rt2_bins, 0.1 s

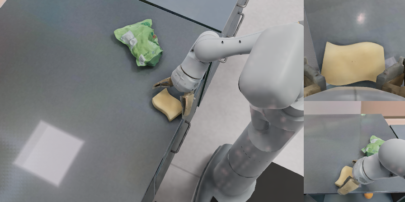R 355 16 346, 23 61 -76, 94 -35 0, 137. Camera 163 523 1602, 18 -35 -92, -89 -46 0

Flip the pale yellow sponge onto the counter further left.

0 128 127 128 141 122 127 41
